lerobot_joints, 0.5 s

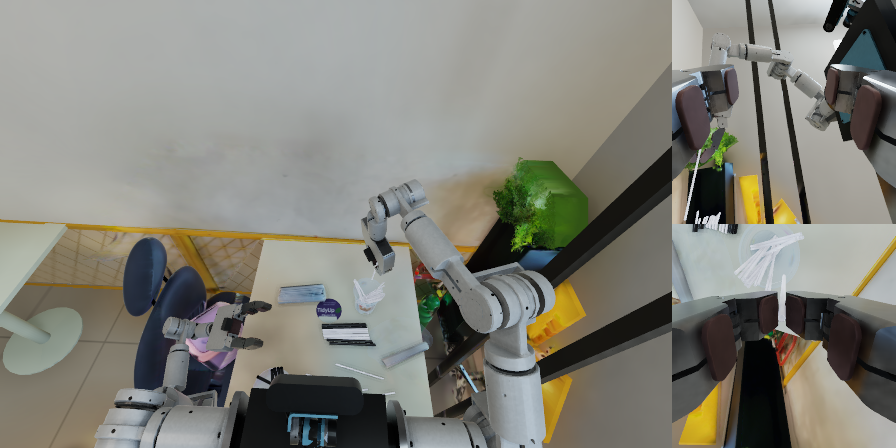R joints 44 101 109 48 -20 76 -91, 569 -189 355, 24 -15 -96, 90 41 16, 19. L joints -91 -87 76 -83 -136 113 87, 305 199 397, -15 -73 66, -99 5 -17, 102. Camera -53 -19 1335, 64 0 -77, 4 -100 3
{"right_j1.pos": 43.6, "right_j2.pos": 100.7, "right_j3.pos": 109.3, "right_j4.pos": 48.2, "right_j5.pos": -20.2, "right_j6.pos": 75.5, "right_j7.pos": -91.5, "right_grip.pos": 18, "left_j1.pos": -91.2, "left_j2.pos": -87.0, "left_j3.pos": 75.9, "left_j4.pos": -83.0, "left_j5.pos": -135.8, "left_j6.pos": 112.9, "left_j7.pos": 87.2, "left_grip.pos": 100}

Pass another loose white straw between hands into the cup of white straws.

{"right_j1.pos": 39.9, "right_j2.pos": 100.9, "right_j3.pos": 110.3, "right_j4.pos": 48.2, "right_j5.pos": -22.2, "right_j6.pos": 73.5, "right_j7.pos": -90.5, "right_grip.pos": 18, "left_j1.pos": -91.2, "left_j2.pos": -87.0, "left_j3.pos": 75.9, "left_j4.pos": -83.0, "left_j5.pos": -135.8, "left_j6.pos": 112.9, "left_j7.pos": 87.2, "left_grip.pos": 99}
